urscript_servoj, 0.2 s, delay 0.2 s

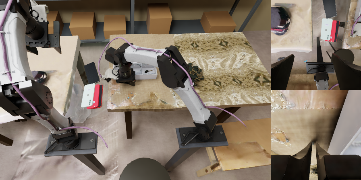R joints 49 137 115 -68 1 -41, 305 12 12, 2 -2 -100, 100 1 2, 9. L joints 11 86 111 -87 4 9, 278 348 304, 47 2 -88, 2 -100 -1, 87. Camera -240 40 777, 55 -4 -83, -6 -100 1
servoj([0.8572, 2.3955, 2.0048, -1.1832, 0.0258, -0.7192]) # right
rq_move(230) # right
servoj([0.1958, 1.5014, 1.9288, -1.5143, 0.0753, 0.1604]) # left
rq_move(1) # left

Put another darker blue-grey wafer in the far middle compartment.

servoj([0.8536, 2.3173, 2.0073, -1.1801, 0.0053, -0.7076]) # right
rq_move(255) # right
rq_move(0) # left
